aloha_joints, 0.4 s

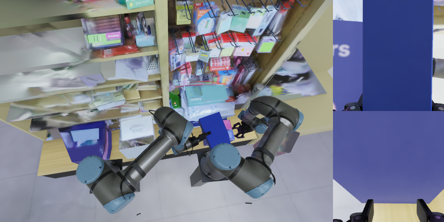R joints -136 -186 -67 -53 120 214, 339 -630 344, 2 73 -68, 100 -1 1, 60. L joints -138 -185 -81 -91 -66 90, 297 -392 495, 34 -94 7, -6 6 100, 66. Camera -154 -39 1804, 47 -2 -88, -9 -100 -2
[-2.404, -3.230, -1.406, -1.587, -1.157, 1.579, 0.76, -2.366, -3.242, -1.175, -0.926, 2.100, 3.740, 0.69]

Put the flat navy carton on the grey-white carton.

[-2.403, -3.191, -1.457, -1.537, -1.158, 1.565, 0.30, -2.366, -3.242, -1.175, -0.926, 2.100, 3.740, 0.69]
